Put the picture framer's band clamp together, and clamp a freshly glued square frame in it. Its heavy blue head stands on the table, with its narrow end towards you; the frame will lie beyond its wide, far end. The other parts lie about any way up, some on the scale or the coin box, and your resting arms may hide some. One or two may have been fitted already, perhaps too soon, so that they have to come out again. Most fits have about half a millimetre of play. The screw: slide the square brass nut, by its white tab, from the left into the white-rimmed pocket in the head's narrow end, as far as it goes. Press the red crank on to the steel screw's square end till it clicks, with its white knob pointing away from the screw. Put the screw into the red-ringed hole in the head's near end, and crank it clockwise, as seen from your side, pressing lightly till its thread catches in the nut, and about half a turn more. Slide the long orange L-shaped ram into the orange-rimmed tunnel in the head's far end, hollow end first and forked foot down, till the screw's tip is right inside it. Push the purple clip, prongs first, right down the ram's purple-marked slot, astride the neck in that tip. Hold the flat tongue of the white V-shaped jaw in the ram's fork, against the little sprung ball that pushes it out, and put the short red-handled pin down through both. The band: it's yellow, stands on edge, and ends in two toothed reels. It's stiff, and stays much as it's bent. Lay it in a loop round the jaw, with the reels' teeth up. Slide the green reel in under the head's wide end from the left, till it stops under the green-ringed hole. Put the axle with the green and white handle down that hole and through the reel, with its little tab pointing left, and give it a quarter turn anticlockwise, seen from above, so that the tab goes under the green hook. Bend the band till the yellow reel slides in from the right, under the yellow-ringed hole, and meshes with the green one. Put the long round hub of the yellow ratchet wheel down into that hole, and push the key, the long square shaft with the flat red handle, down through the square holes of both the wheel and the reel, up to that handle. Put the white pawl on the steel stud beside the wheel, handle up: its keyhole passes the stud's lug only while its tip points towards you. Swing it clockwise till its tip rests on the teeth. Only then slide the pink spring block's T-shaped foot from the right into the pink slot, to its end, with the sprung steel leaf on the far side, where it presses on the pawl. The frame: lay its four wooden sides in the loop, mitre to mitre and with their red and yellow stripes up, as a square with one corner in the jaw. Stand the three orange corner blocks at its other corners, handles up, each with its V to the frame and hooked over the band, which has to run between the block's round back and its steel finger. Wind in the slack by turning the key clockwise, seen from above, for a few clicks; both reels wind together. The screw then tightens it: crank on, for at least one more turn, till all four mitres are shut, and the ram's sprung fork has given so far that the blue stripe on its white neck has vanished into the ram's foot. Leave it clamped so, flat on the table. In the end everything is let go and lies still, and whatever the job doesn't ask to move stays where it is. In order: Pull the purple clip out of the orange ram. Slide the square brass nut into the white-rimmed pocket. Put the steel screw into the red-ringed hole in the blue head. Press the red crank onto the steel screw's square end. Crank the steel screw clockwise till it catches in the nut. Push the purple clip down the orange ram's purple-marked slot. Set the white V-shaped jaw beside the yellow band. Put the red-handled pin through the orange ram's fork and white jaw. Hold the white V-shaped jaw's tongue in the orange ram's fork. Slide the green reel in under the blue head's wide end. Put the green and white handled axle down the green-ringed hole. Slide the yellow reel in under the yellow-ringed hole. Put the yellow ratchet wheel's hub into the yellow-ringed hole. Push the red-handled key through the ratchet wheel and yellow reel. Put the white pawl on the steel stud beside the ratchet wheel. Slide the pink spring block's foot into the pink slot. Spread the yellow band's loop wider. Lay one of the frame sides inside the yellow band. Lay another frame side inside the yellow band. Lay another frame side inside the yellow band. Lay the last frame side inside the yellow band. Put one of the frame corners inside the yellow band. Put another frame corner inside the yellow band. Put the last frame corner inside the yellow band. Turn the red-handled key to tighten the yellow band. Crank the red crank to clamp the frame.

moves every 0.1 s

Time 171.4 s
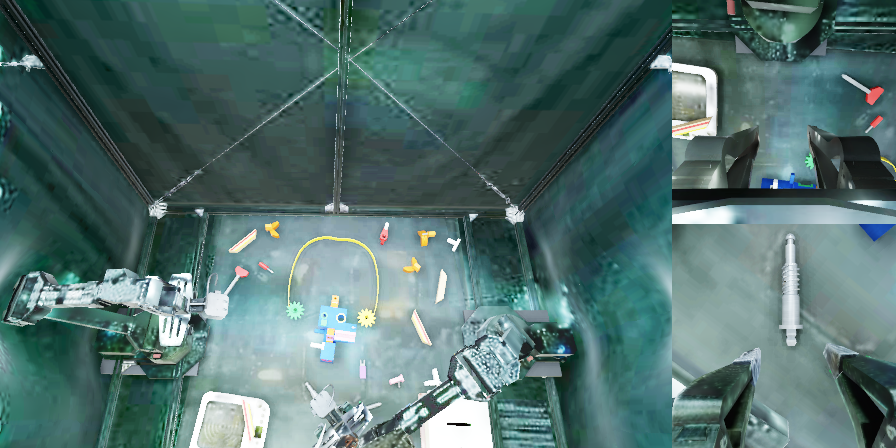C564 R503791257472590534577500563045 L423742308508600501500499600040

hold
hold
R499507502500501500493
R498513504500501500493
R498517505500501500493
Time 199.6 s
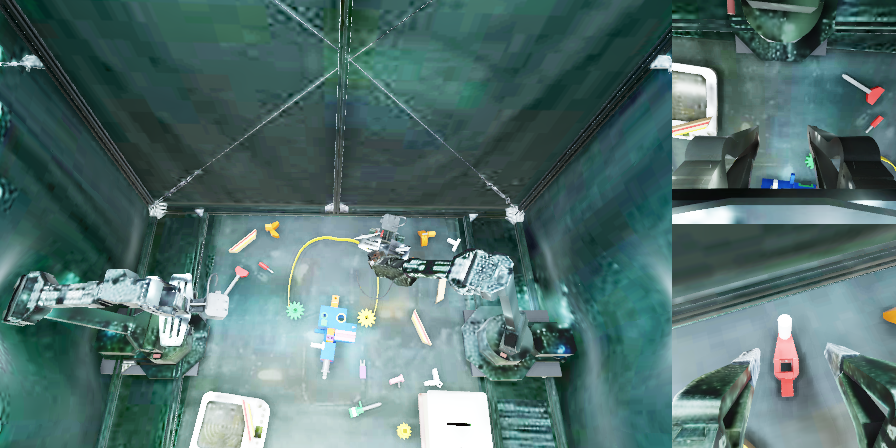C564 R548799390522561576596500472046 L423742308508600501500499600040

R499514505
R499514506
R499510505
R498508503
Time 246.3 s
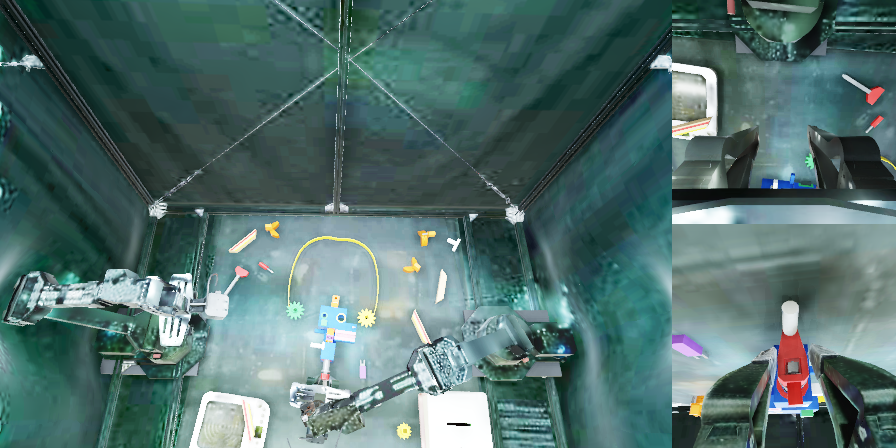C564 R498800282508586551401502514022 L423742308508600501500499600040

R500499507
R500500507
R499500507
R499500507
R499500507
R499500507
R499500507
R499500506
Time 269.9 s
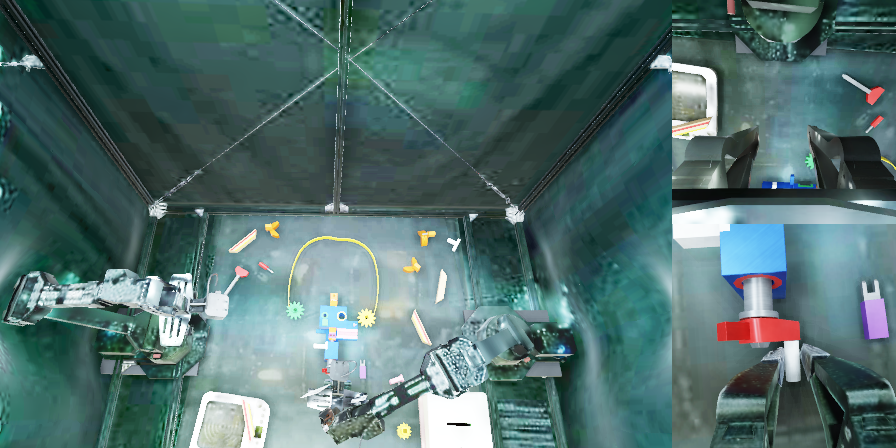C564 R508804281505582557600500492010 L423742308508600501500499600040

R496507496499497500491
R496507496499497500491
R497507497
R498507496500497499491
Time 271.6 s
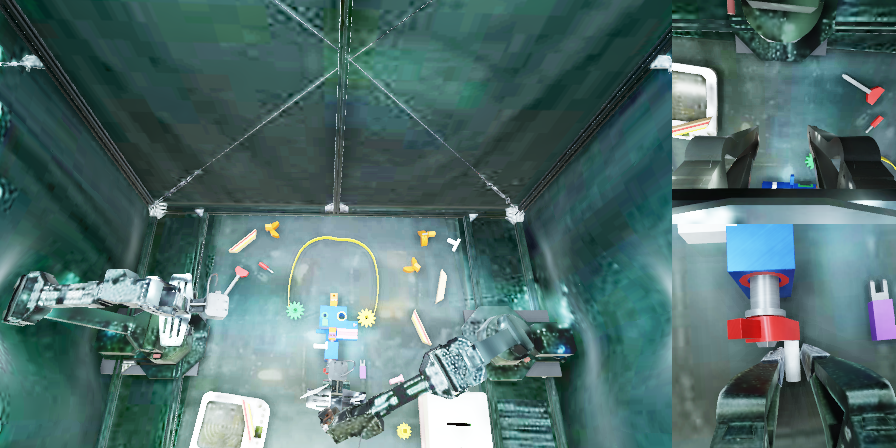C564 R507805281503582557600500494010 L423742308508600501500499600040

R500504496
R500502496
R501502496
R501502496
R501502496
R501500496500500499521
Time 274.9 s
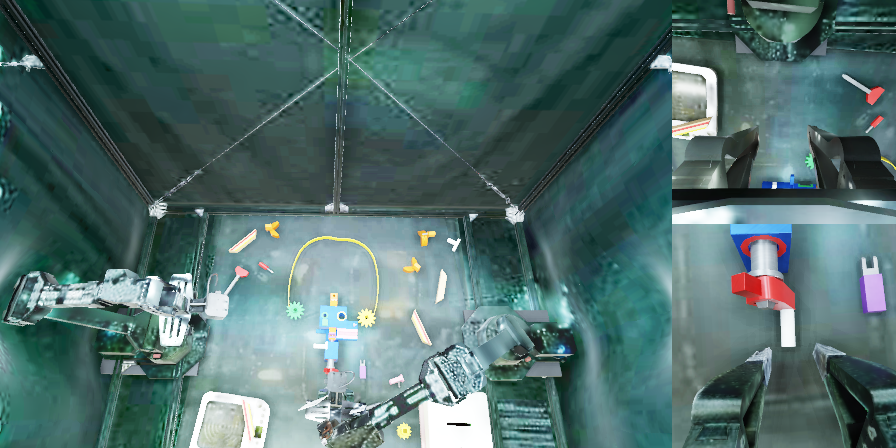C564 R507802274505581558600498494029 L423742308508600501500499600040

R502464496501500501500
R512470500507500501510
R520478505512500500510
R528488510516499500510
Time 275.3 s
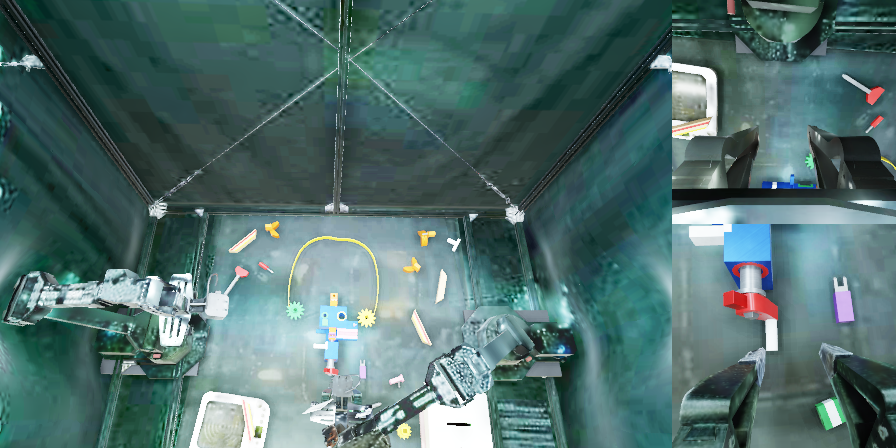C564 R510796274506577564600498494038 L423742308508600501500499600040

R529492513517499500505
R521493510513499500500
R517493510511499501500
R515492510510498501500
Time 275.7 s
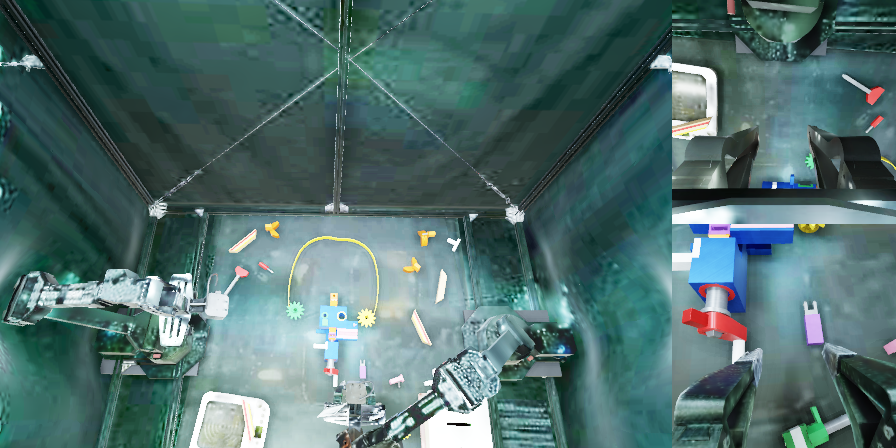C564 R518796277506565576600497495043 L423742308508600501500499600040

R514492510509498501500
R513493508508499501500
R509493506506499502500
R508493505505499502500
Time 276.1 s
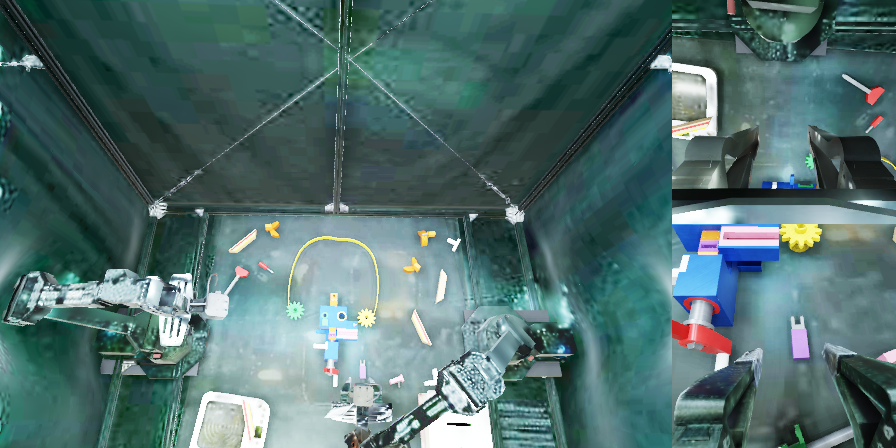C564 R523795280504556582600498497043 L423742308508600501500499600040

R508492505505499502500
R509492505505499501500
R508492505506499502500
R507492504505499502500
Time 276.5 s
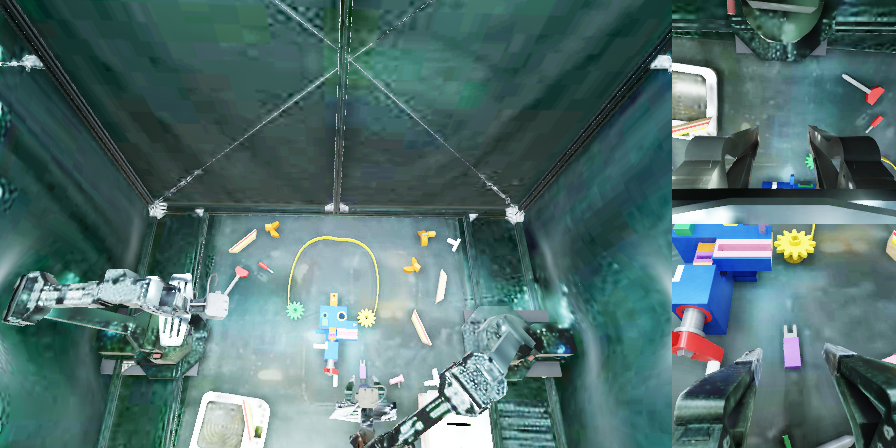C564 R525795281502551586600498498043 L423742308508600501500499600040

R505493504503499501500
R503494503
R501494502
R501494502
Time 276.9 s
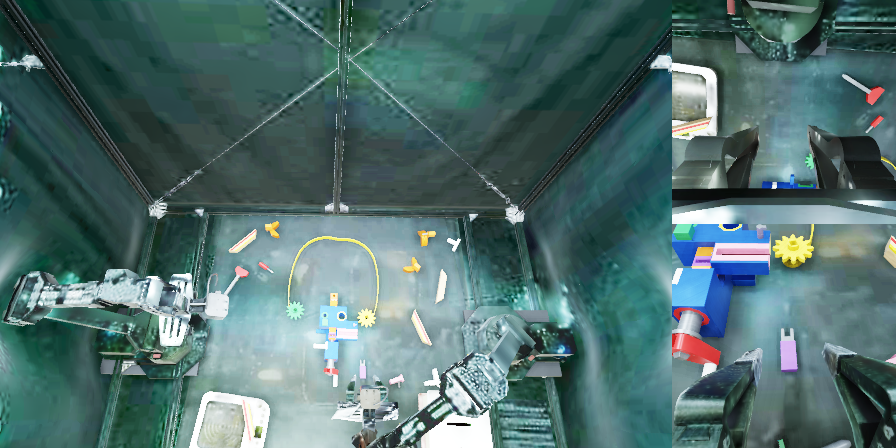C564 R526795281502550587600498499043 L423742308508600501500499600040

R501494502
R501494502
R501494502
R501494502
R501496501
R501497501
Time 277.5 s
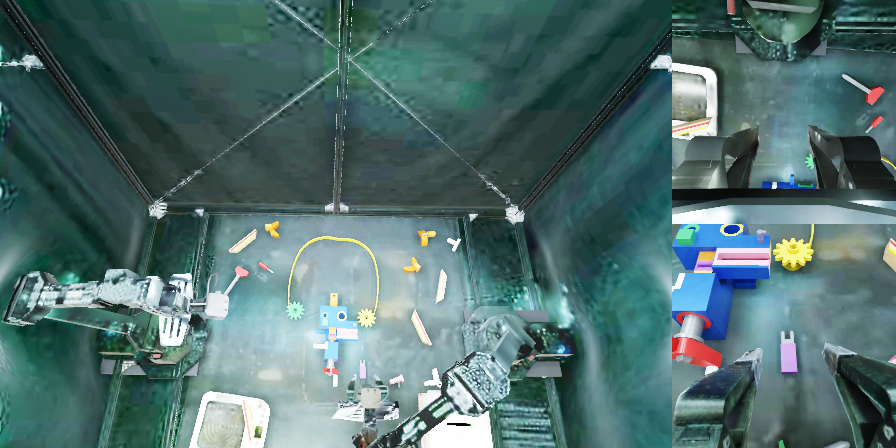C564 R526793282501550587600499499043 L423742308508600501500499600040

hold
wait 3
R500506504
R500513507
R499518510
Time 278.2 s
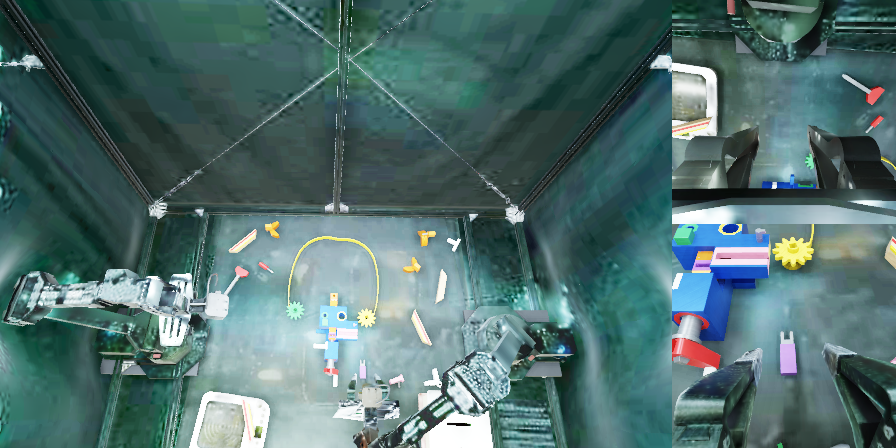C564 R526794282500550586600500500043 L423742308508600501500499600040

R499521512
R500518511
R500518512501501498495
R500518511501501498495
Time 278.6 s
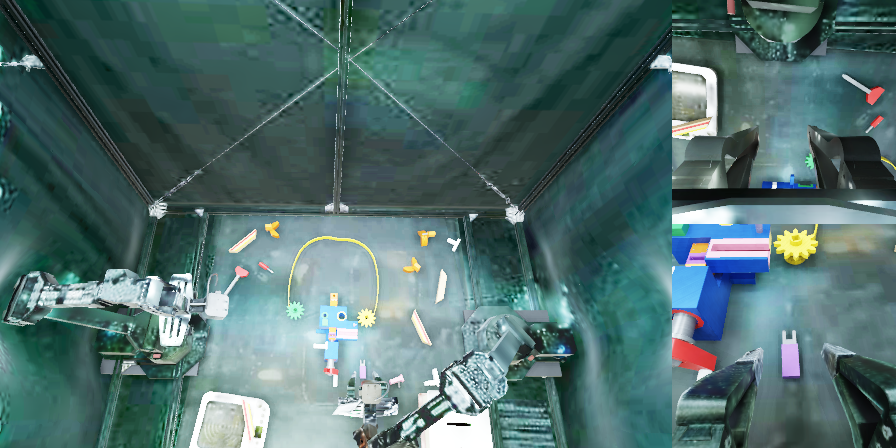C564 R526798284500551586600501500041 L423742308508600501500499600040

R500519511
R501515510
R501514508
R501515506
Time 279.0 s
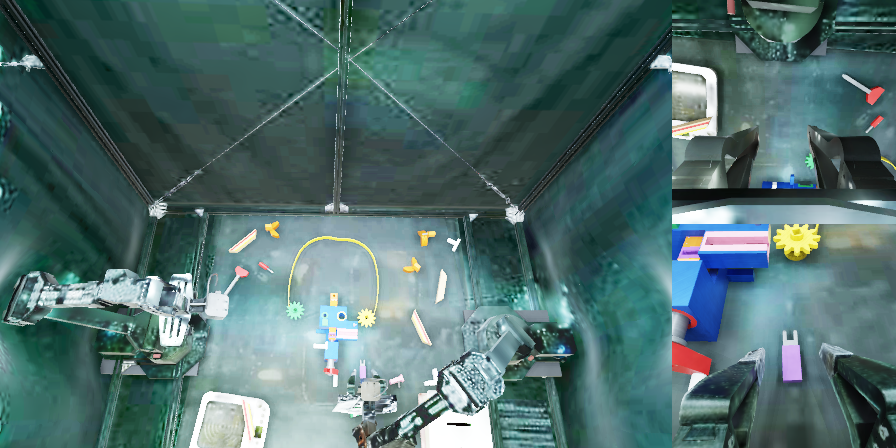C564 R526801286500551586600501500039 L423742308508600501500499600040

R501516505
R501516505
R500516505
R500513505
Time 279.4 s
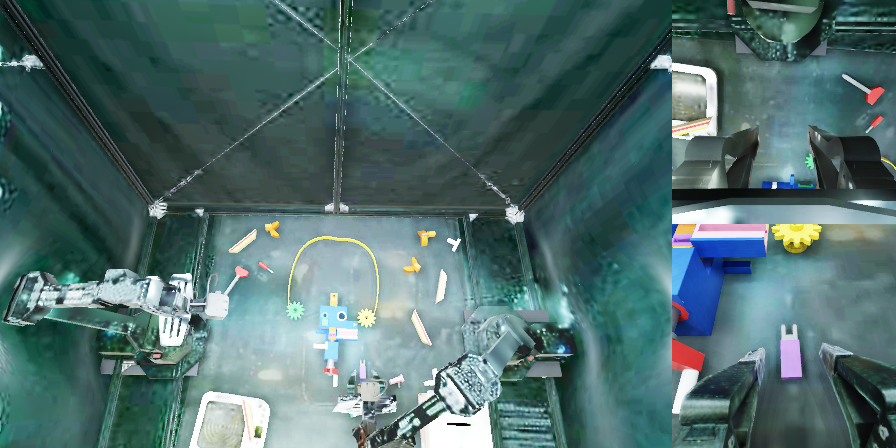C564 R526804286500550586600500500039 L423742308508600501500499600040

R500509505
R500508505
R500508505
R500507505
R500507505
R500507505
R500507505
R500507505
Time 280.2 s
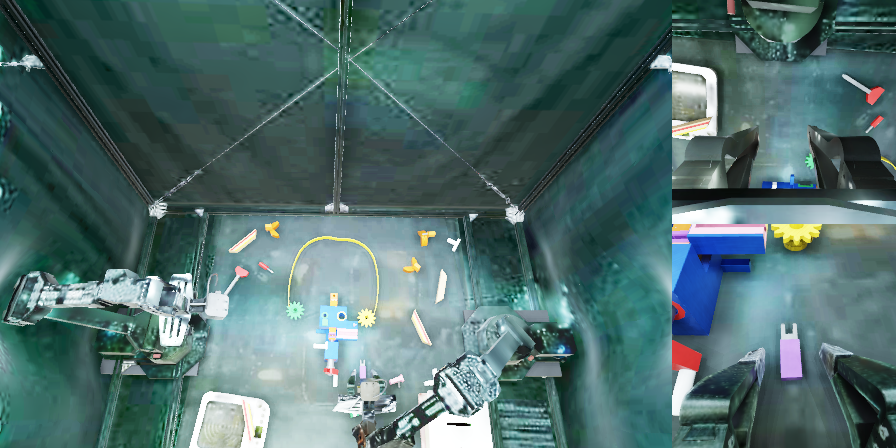C564 R526805286500550586600500499039 L423742308508600501500499600040

R500506503
R500504502
R500503500
R500503500
R500503500
R500503500
R500503500
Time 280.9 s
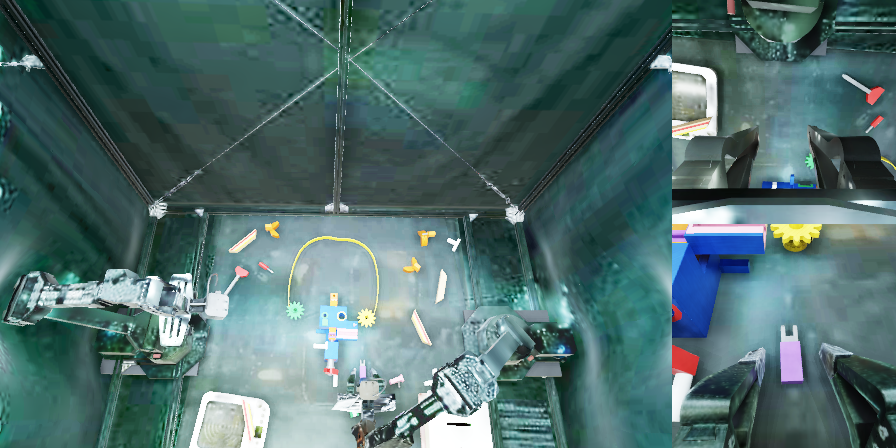C564 R526805287501550587600500499038 L423742308508600501500499600040

R501503500
R500502500
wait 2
R500502501
R500502501
R500502501500500500462
R500502501500500500462
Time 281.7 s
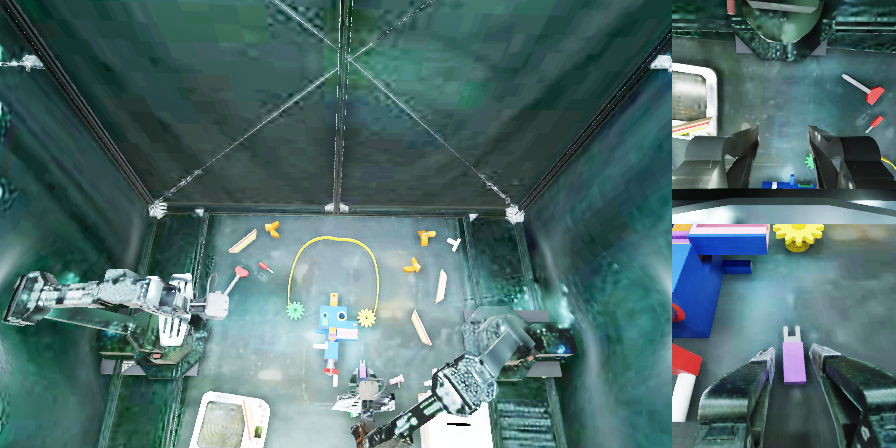C564 R526805287500549587600500499024 L423742308508600501500499600040

R502502500499500500476
R503502499499500499486
R503502499499500499486
R503502499499500499486
R503502499
R503502499
R503502499
R503502499
R503502499
R503502499
R503502499
R503502499
R503502499
R503502499
R503502499
R503502499
R503502499
R503490499
R503479499
R504473503496503497490
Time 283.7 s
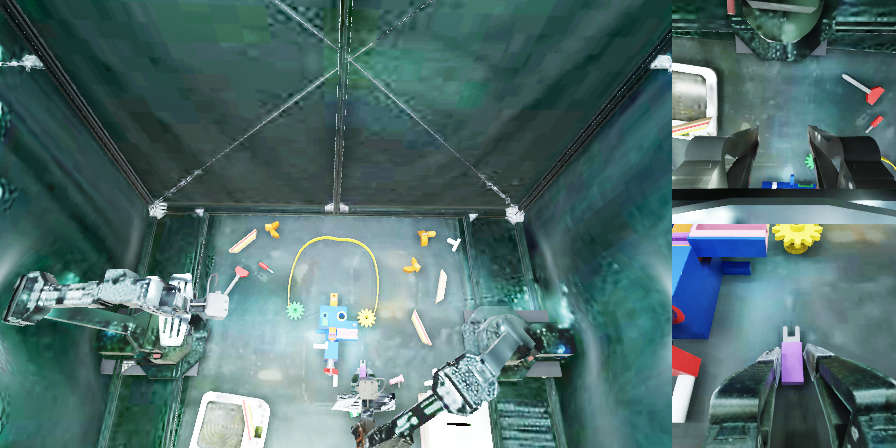C564 R526804287502550586600498499015 L423742308508600501500499600040

R503469506493506495490
R504474511489509492490
R502478512486510492490
R502481511483511493490
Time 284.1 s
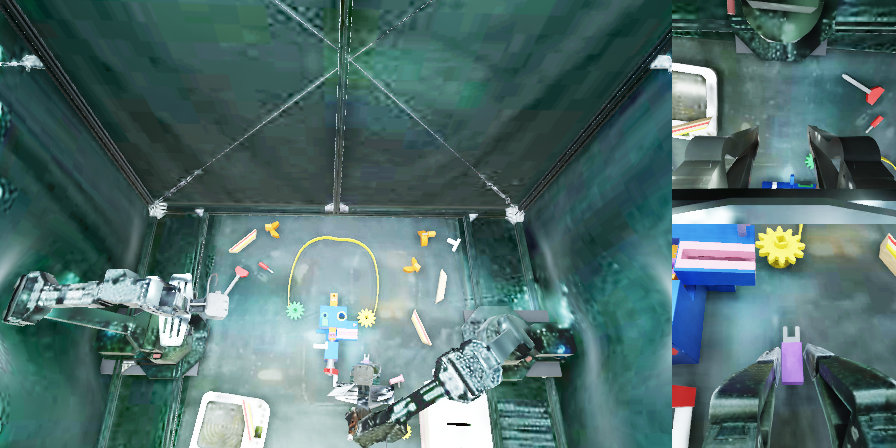C564 R528799290514558580599487492015 L423742308508600501500499600040

R501483509482510493490
R500484507481509494490
R498484505481509495490
R496484504480509497490
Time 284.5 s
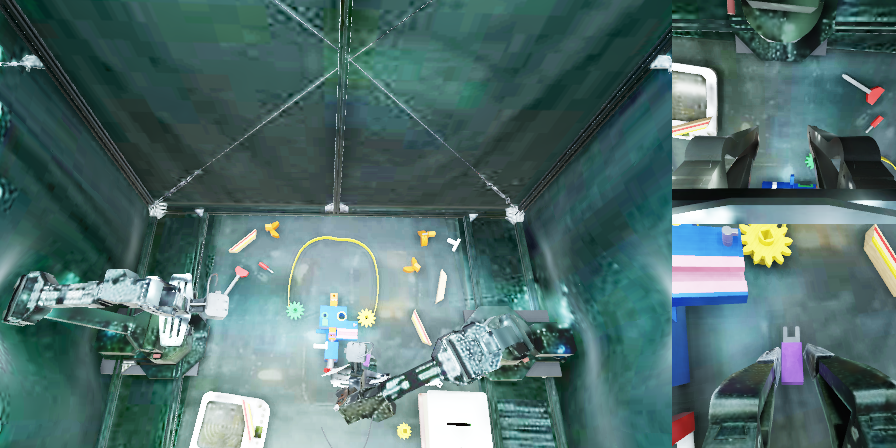C564 R528796294530571564595474485015 L423742308508600501500499600040

R495485503480508497490
R494484502479507499490
R493484501478506500490
R490482501478506502490
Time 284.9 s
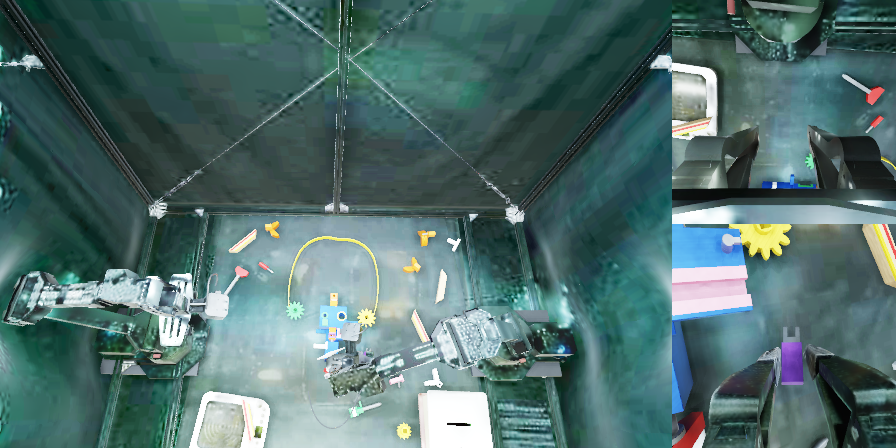C564 R527794296539583538592464484015 L423742308508600501500499600040

R489482501478505503490
R487480502478505505490
R485479501478504506490
R484478502478504507490
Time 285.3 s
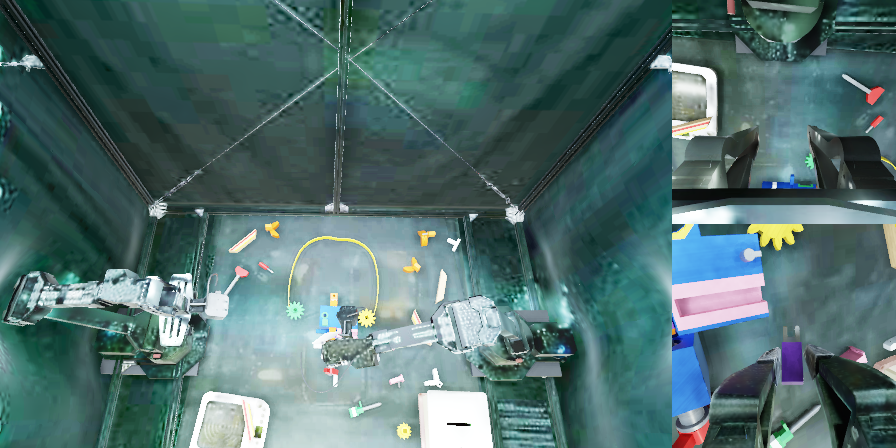C564 R524792297540590516592462488015 L423742308508600501500499600040

R483477502479504508490
R481475504479504510490
R480474505479503512490
R480474506480502513490
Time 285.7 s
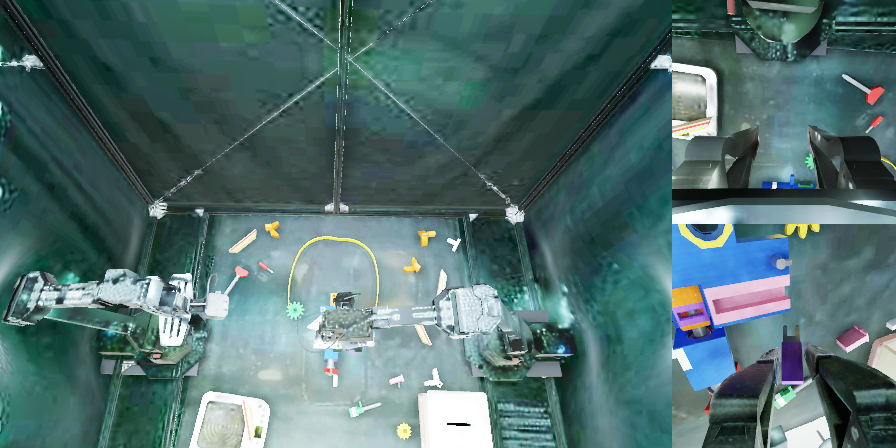C564 R518787300532594488594467494015 L423742308508600501500499600040

R479472507481503514490
R478472508482502516490
R478472509482502517490
R476472512483503519490
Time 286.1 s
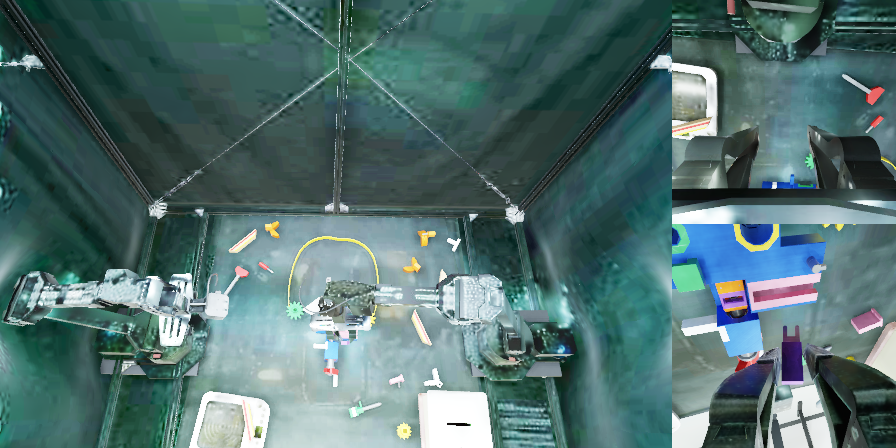C564 R513783303519593469598479497015 L423742308508600501500499600040

R476473514484503519490
R483477509490502514490
R485483508492502513490
R486487506493501514490
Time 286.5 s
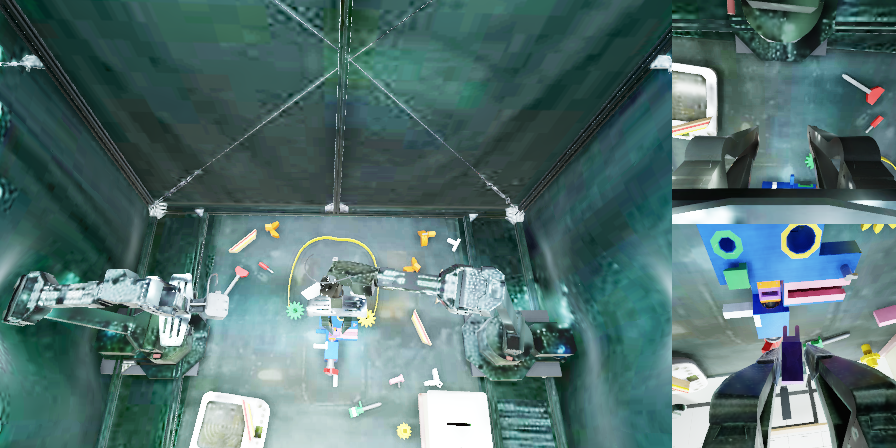C564 R507779308503589455600495496015 L423742308508600501500499600040

R488488506494501513490
R494494505497501508490
R498497500498500505490
R499499498499499503490
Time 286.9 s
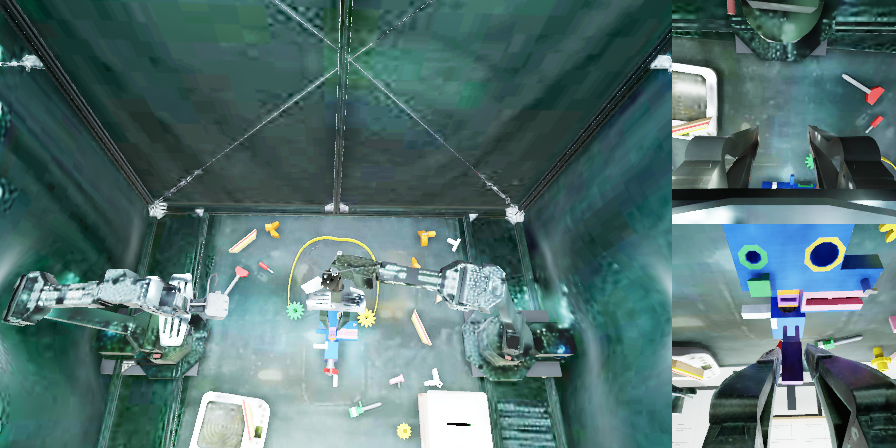C564 R505780310496587451600502495015 L423742308508600501500499600040

R499499497
R499501497
R499503497
R499505497
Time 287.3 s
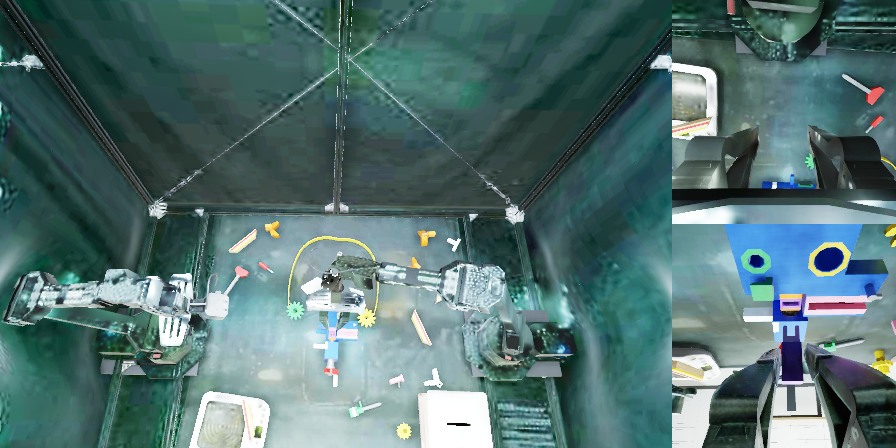C564 R504781310495587452600503495015 L423742308508600501500499600040

R500503496
R500500496
R500498497
R500498497
R500498496
R500498496
R501498497
R501498497
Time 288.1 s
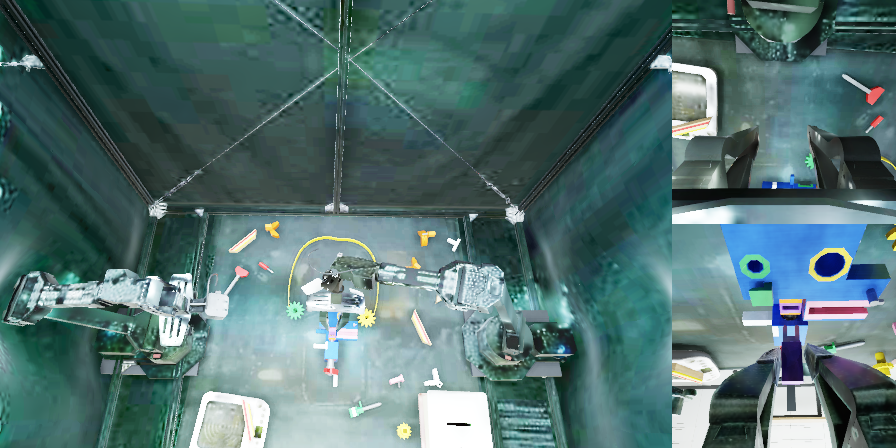C564 R504783310495587451600503495015 L423742308508600501500499600040

R500497498
R500497498
R500497498
R499497498
R499497498
R499495497
R499494496
R499494496
R498494497
R499495497
R499497498
R499497498
R499497498
R499497498
R499497498
R499497498
R499497498
R500497498
R500497498
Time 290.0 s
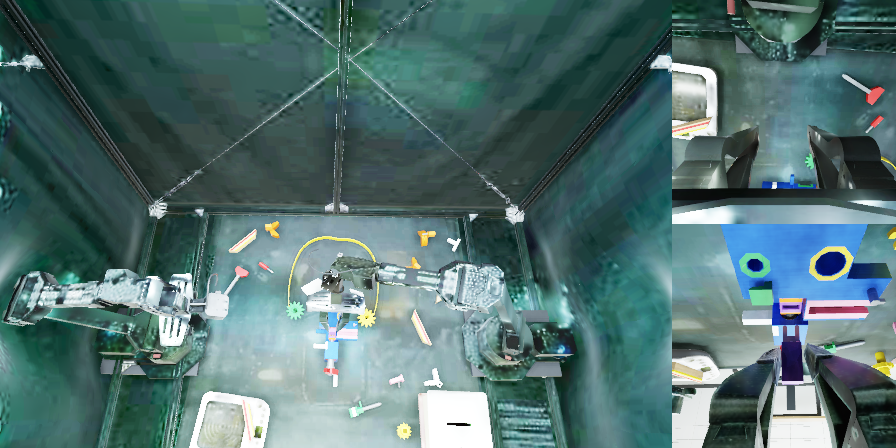C564 R504783310495587451600503495015 L423742308508600501500499600040

R500498499
R500498499
R500498499
R500498499
R500498499
R500498499
R500498499
R500498499
R500498499
R500498499
R500498499
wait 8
R501503501
R500506502500501501490
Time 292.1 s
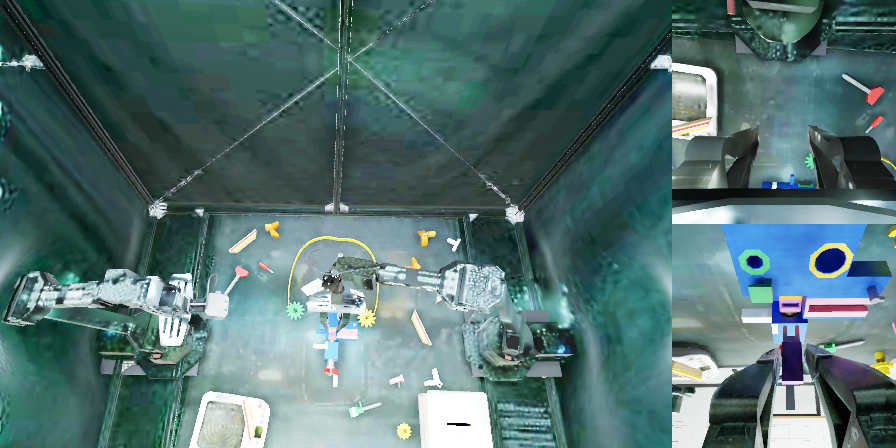C564 R505783310495587451600504495015 L423742308508600501500499600040

R500507502
R500507501
R500508502
R500507502
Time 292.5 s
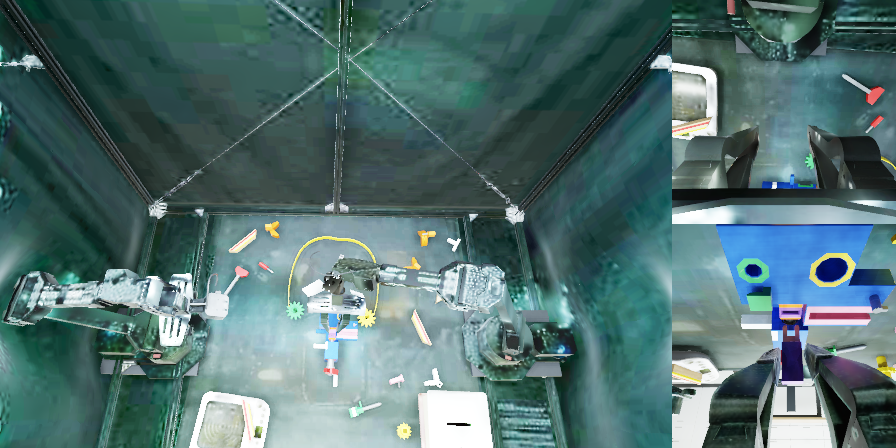C564 R505785310494587451600505495015 L423742308508600501500499600040

R500506502
R500505502
R500504502
R500504502
R500504502
R500504502
R500504502
R500504502
R500503502
R500503502
R500503502
R500503502
R500503502
R500506502
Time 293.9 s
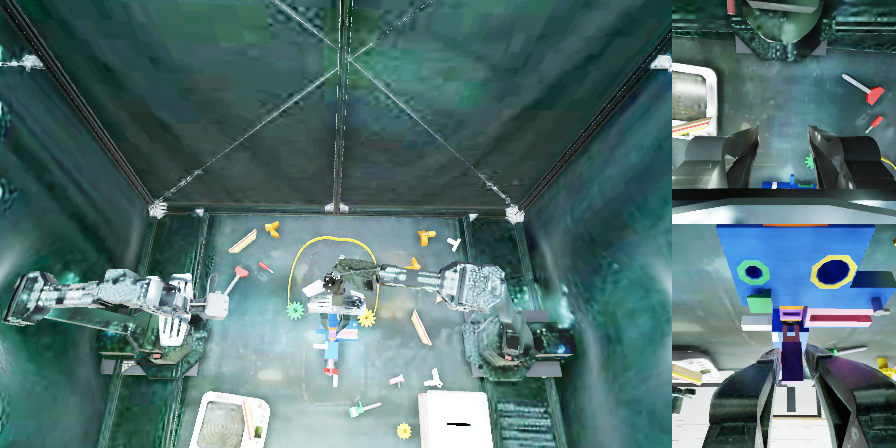C564 R505785310493587451600505495015 L423742308508600501500499600040

R500508503
R500507503
R500504503
R501503502
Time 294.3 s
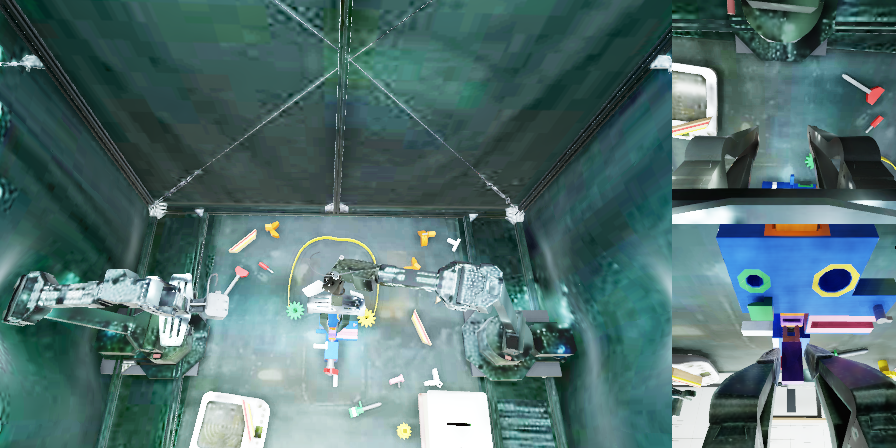C564 R504786310493587451600505495015 L423742308508600501500499600040

R500502502
R500502502
R500502502
R500502502
R500502502
R500502502
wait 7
R500502499
R500503498
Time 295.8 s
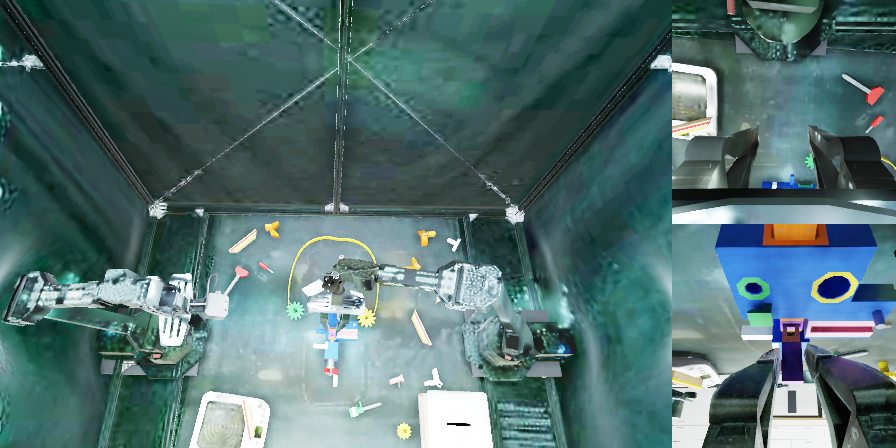C564 R504787311494587451600504495015 L423742308508600501500499600040

R500506499
R501508498
R502507498
R501506498
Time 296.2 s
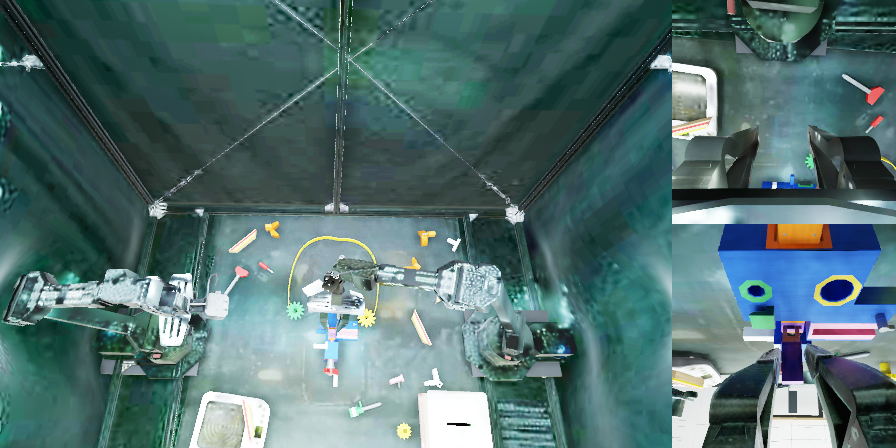C564 R504788311493587451600505494015 L423742308508600501500499600040

R501506499
R501506498
R501506498
R501506498
R502506499
R502506499
R501506498
R501505498
R501505498
R501505498
R501504499
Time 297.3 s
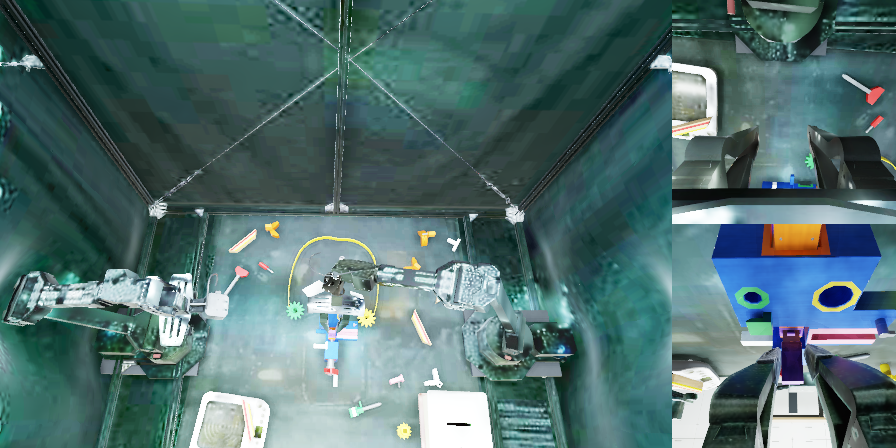C564 R504789311493587451600504494015 L423742308508600501500499600040

hold
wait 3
R500503499
R500506499
R500506499
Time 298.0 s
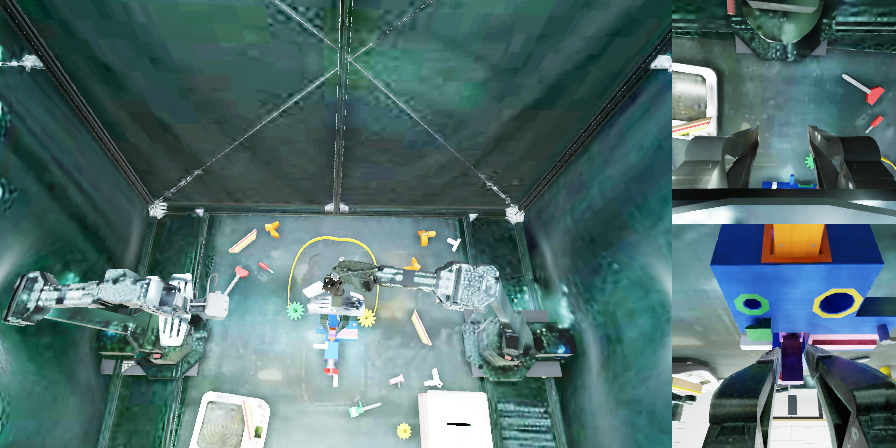C564 R504791311493587451600505494015 L423742308508600501500499600040

R500506500
R500507499
R500506499
R500504499
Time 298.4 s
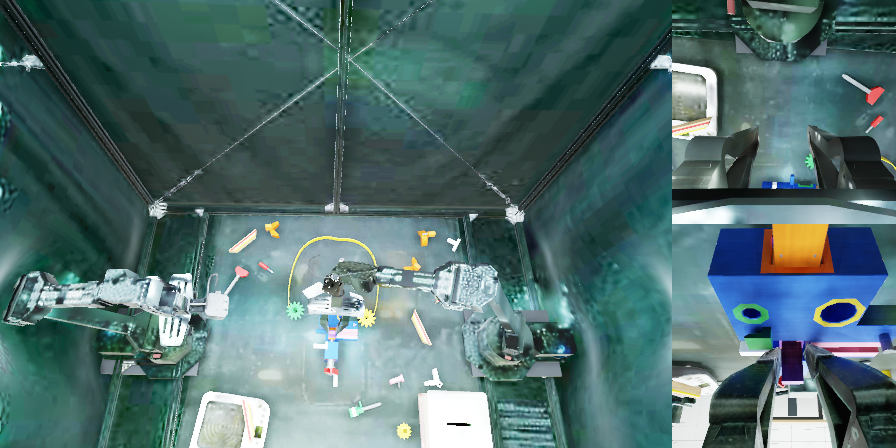C564 R504792311493587451600505495015 L423742308508600501500499600040

R500503499
R500503499
R500503499
R500503499
R500503499
R500503500
R500503500
R500503500
R500503500
R500503499
R500503500
R500503500
R501503500
R500502500
R500500500
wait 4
R500501500500500499514
R500500499500500499514
R499500499500500500511
R499498499
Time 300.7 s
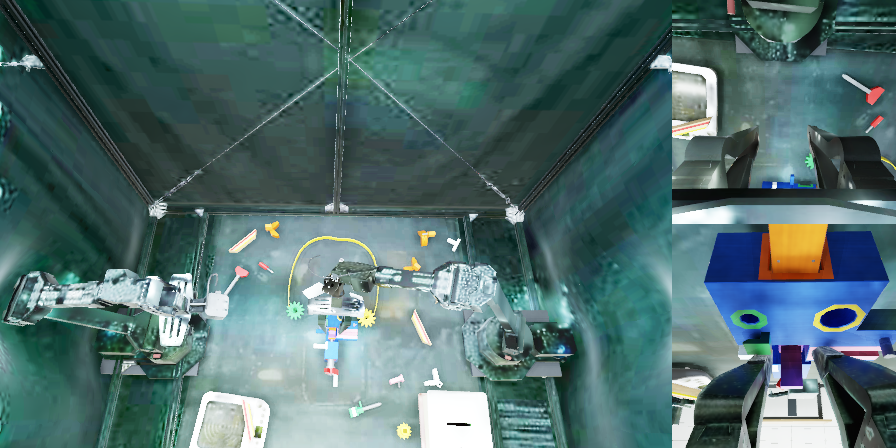C564 R504793311494587451600504495027 L423742308508600501500499600040

R499498499
R499498499
R499498499
R499498499
R499498499
R499498499
R499498499
R499498500
R499498500
R499498500
R499498500
R499498500
R499498500
R500498500
R500498500
R500498501
R500498501
R500486503
R500475505
R506466502
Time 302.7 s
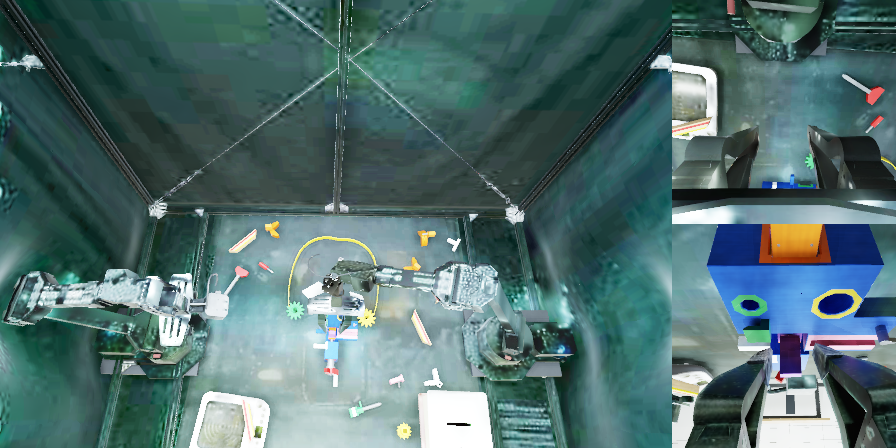C564 R505791310495587451600503495028 L423742308508600501500499600040

R511463500
R522471494501500500506
R532482488502499499506
R538489483
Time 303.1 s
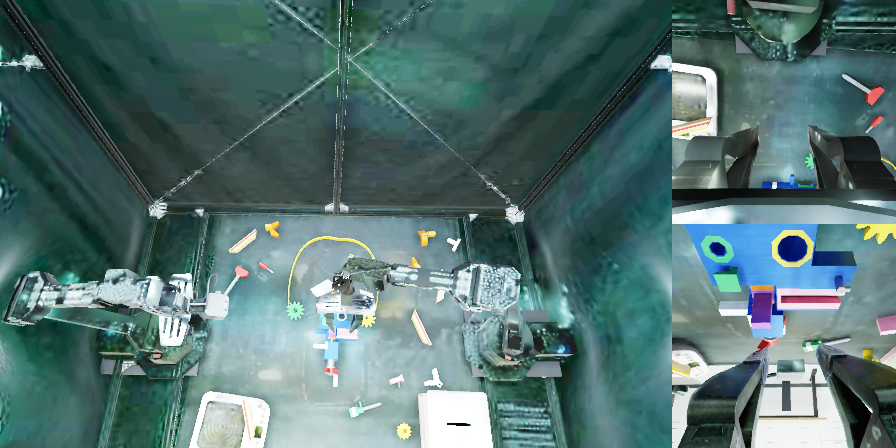C564 R512780308495588452600504496033 L423742308508600501500499600040

R540494479502498499500
R541498479502497499500
R541501481502497498500
R529502487
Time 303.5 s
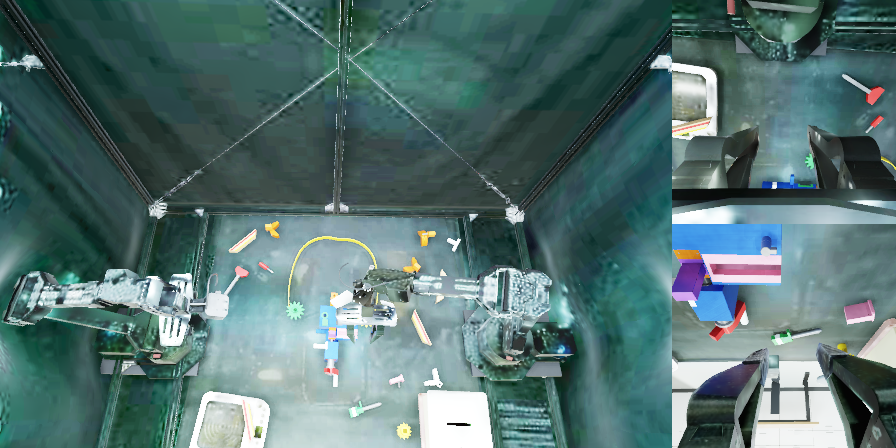C564 R525778301497589454600503499033 L423742308508600501500499600040

R530504488501498499505
R535506487501498499505
R541507485501497499500
R530506489
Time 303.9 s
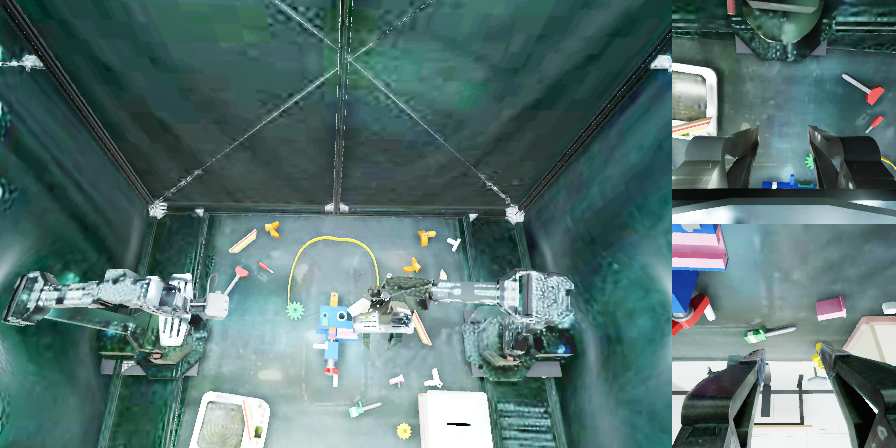C564 R534779297497589455600503500037 L423742308508600501500499600040

R530508490501498499500
R535511490502498498500
R542512488502497498500
R531510491501498498500
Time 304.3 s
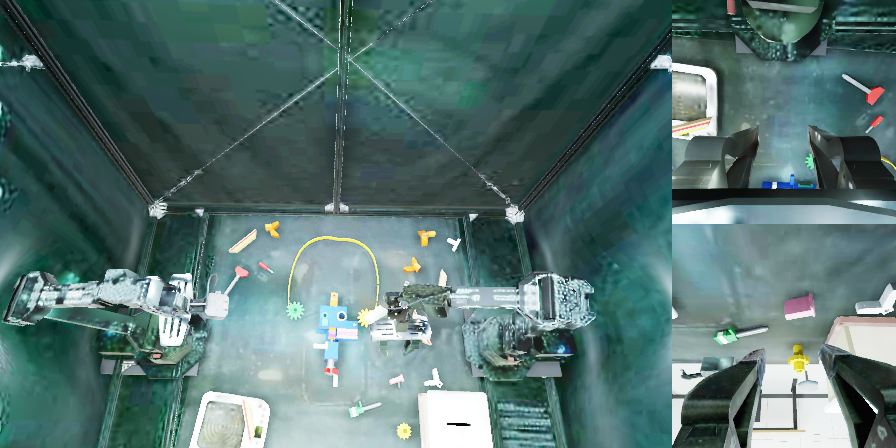C564 R546781293498590457600503503037 L423742308508600501500499600040

R532512492501498498500
R536514492501498498500
R542515490502497498500
R532513493501497497500
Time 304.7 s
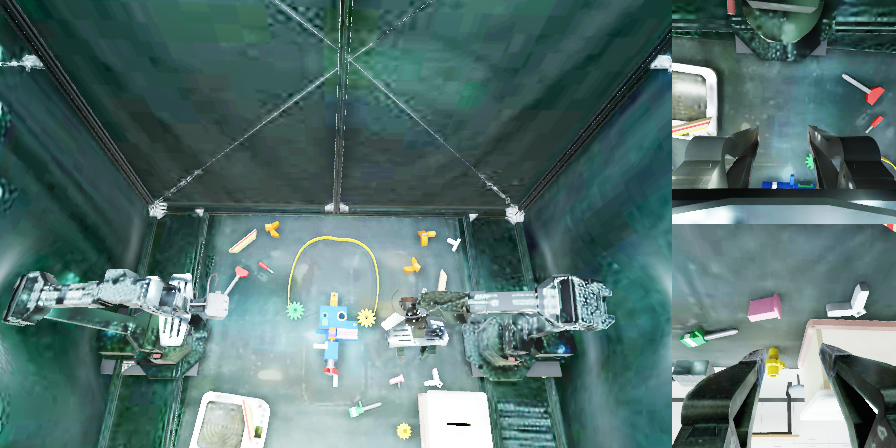C564 R557783290499591458600503505037 L423742308508600501500499600040

R533514493501497497500
R535516495501498497500
R536516494501498497500
R531515495501498497500
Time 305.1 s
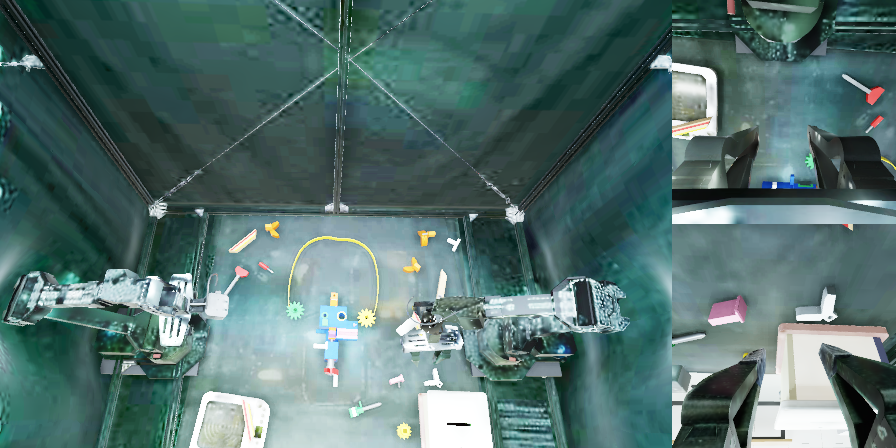C564 R567787288500592460600503507037 L423742308508600501500499600040

R522512497501498497500
R519511497501498497500
R518511498500498497500
R518511498500498497500
